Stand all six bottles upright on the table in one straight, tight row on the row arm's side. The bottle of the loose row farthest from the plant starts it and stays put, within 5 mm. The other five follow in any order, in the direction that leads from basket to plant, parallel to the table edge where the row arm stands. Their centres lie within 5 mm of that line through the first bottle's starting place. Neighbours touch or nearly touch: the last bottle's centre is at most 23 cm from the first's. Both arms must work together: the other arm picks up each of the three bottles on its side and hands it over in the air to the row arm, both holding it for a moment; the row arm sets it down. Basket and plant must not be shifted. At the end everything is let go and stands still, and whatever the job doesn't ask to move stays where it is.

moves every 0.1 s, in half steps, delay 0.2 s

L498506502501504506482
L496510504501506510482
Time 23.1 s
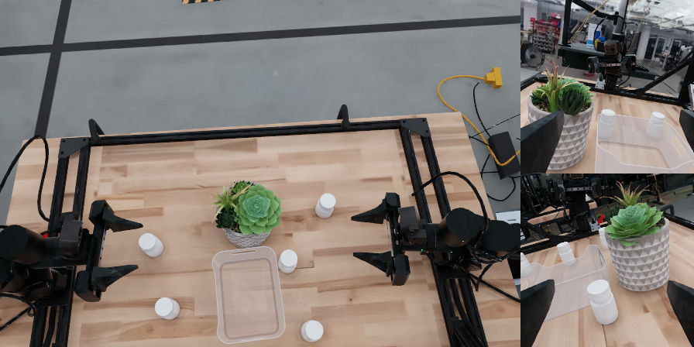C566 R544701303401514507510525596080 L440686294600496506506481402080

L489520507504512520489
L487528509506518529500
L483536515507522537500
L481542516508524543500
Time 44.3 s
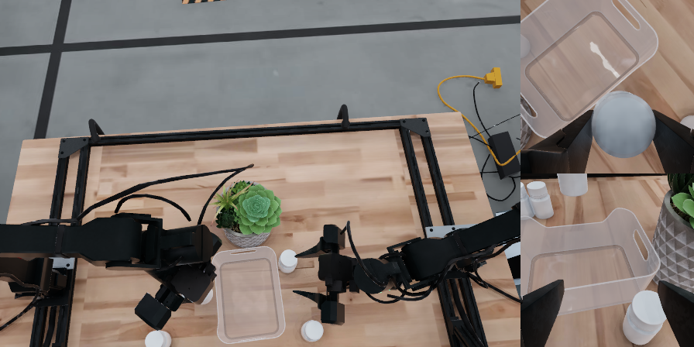C566 R516710287413549506507499600067 L465702274533591475441500419037

R533538539500478500500 L425562484500542500490
R516540529500484500500 L435556484500536500490
R499530512500490500500 L453546484500526500490
R492522505 L465540483500520500490
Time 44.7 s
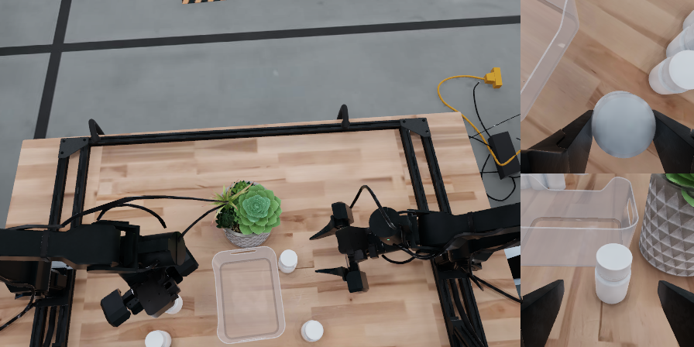C566 R526718297413549489488500599067 L448715271524591466418500442037

R494512499 L481528484500512500490
R498504500 L491518485
L499508492
L498502496
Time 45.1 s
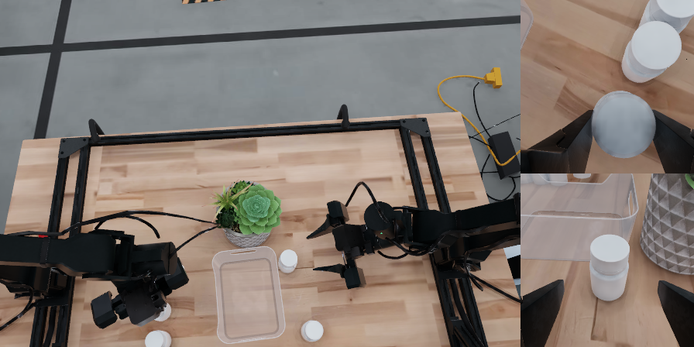C566 R525721298414549487485500599067 L442722268520591463412500453037

hold
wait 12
R484516497 L501508494
R468532495 L501514488
R452542494502500502500 L501518488
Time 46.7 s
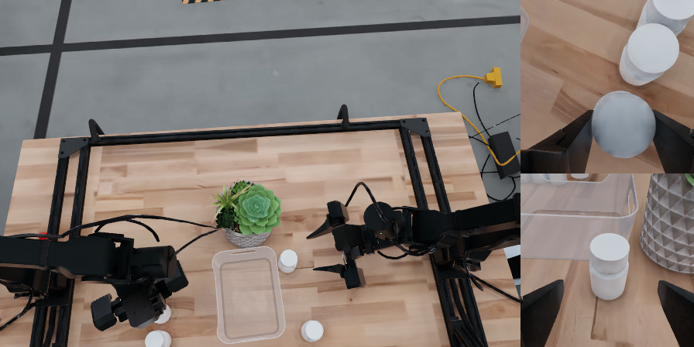C566 R524722298414549487485500599067 L442723267520591463412500453037

R446546493 L501516490
R452542494 L501514492
R462536495 L499512494
R474528496500500502489 L500508496
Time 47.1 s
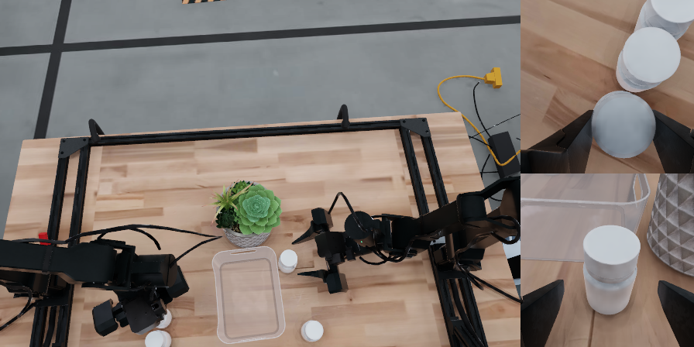C566 R516731297414549487485499599067 L442725265520591463412500453037

R480520496500500502489 L500508498
R488508499500500502466 L500506500500500500526
R496502500500500500472 L500504500500500500526
R498498500500500500483 L500500500500500500519
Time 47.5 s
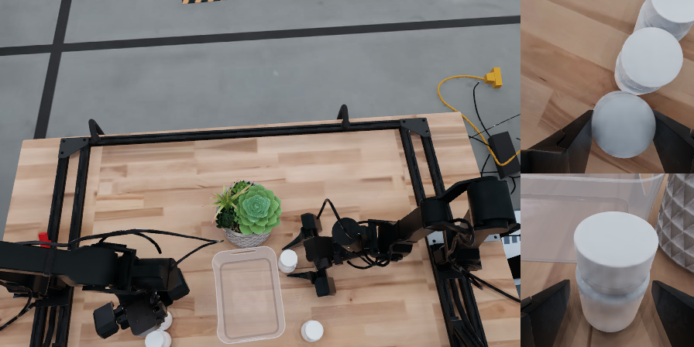C566 R511736296413548487485499599053 L442727264520591463412500453040

R498498500500500500488
R498498500500500500488
R500498500500500500488
hold
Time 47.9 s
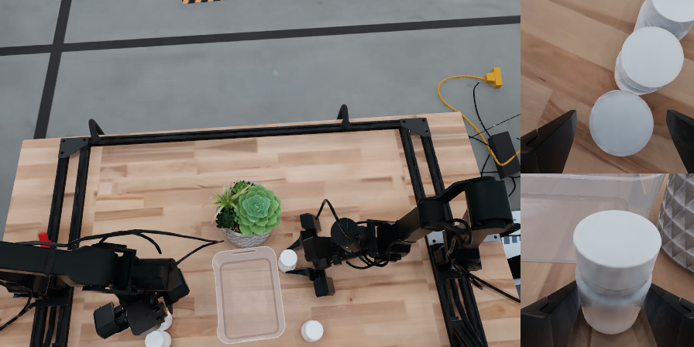C566 R511736296414549487485499599042 L442727264520591463412500453062

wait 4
R513490493 L497482508
R525478484 L495464514
R538452473500504500490 L512436519500486500500
R543432466498508500490 L530418521500474500500
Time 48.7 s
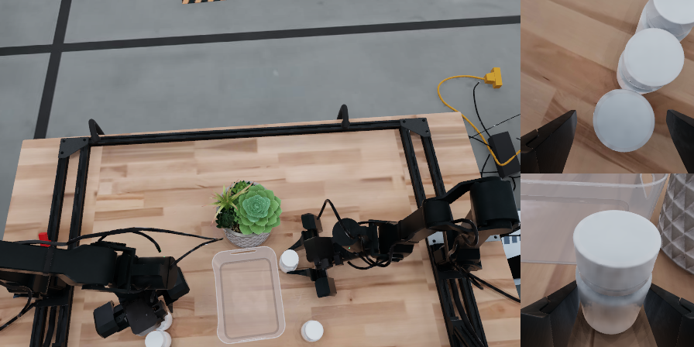C566 R512735295413548487485499599042 L442725265520591463412500452062

R522406458498518500490 L569412516500456498500
R500392458498526500490 L592420508500446500500
R464392451498532500490 L606422503498442500500
R442404449498532500490 L608422507498444500500
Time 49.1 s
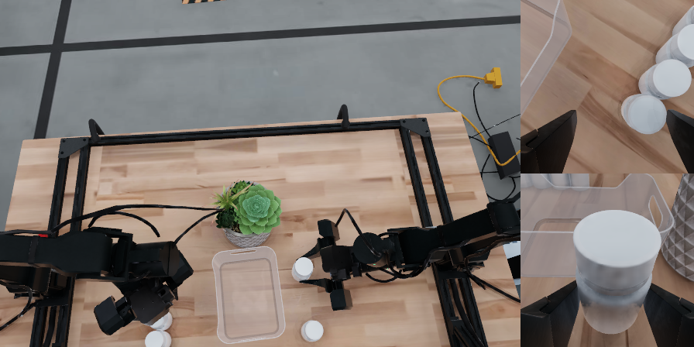C566 R517720288413549494493499600042 L451710268527591469424500435062

R421434443500532502490 L598430506500452500500
R409462440500532500490 L588438505500458500500
R412500446498526500490 L570450504500466502500
R422522453498522500490 L558458503498472500500
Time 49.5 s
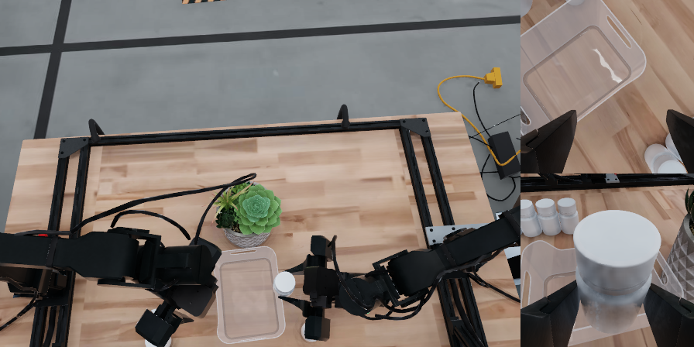C566 R504704277413548514515498599042 L471695269537591481453500412062

R434530472500514500490 L538472501500480500500
R441518485500510500490 L526482502500486500500
R458510498 L512492501500494500500
R472504500 L506498501
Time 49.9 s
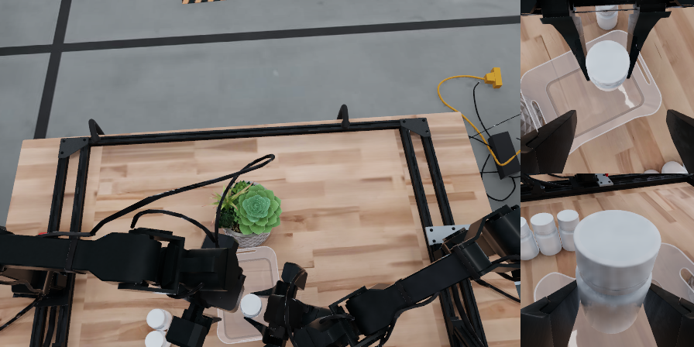C566 R489707269416548526528498596042 L482688269540591487469500405062

R488502503 L502500500
R496500502
hold
hold
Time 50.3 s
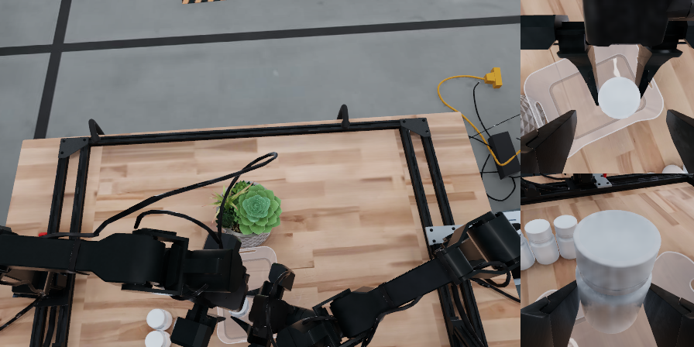C566 R485709270417548527530498595042 L483688270540591488470500405062

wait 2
L504514498
L510530497
L514538497
L514540495
L512536495
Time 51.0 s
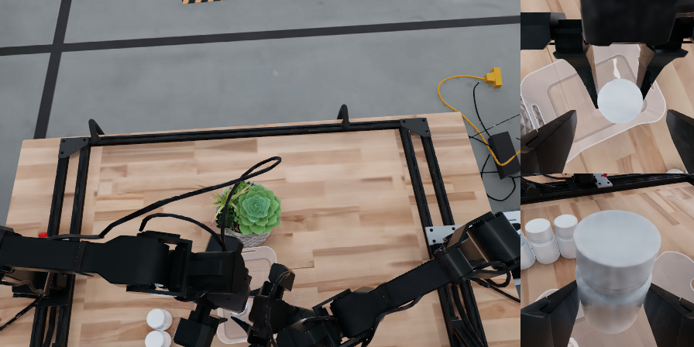C566 R485709270417549527530498595042 L484691269540591488470500405062

L512530495
L508522499500498500490
L506516499500500500490
L504508500500500500468
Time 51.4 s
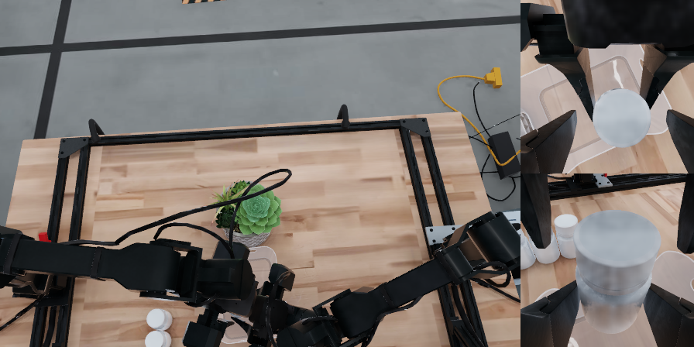C566 R485709270417549527530498595042 L486698268540591487470500405060

L502502500500500500473
L500502500500498500484
L500502500502500500490
L500502500502500500490
